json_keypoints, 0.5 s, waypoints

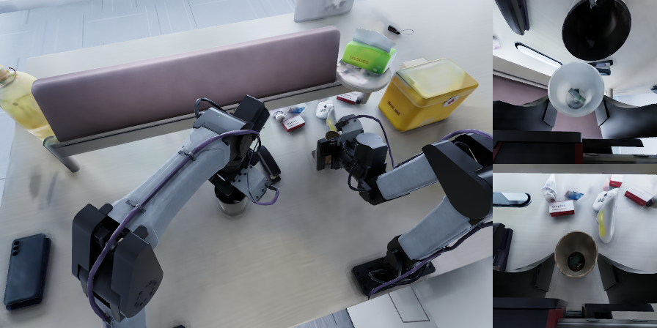R 371 -301 43, 93 3 -38, 3 -100 0, 86. L 352 48 171, 34 4 -94, -54 83 -16, 66. Camera -24 80 747, 50 -15 -85, -29 -96 0
{"right": {"points": [259.7, -305.1, 88.3, 369.1, -248.6, 43.2, 372.6, -354.2, 43.1]}, "left": {"points": [311.0, 43.0, 283.9, 328.6, 83.3, 164.3, 374.8, 12.1, 177.9]}}

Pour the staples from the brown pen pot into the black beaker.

{"right": {"points": [259.7, -305.1, 88.2, 369.2, -248.0, 43.4, 372.7, -354.9, 43.3]}, "left": {"points": [271.2, -2.8, 267.8, 326.2, 73.0, 182.9, 356.2, -0.5, 174.2]}}
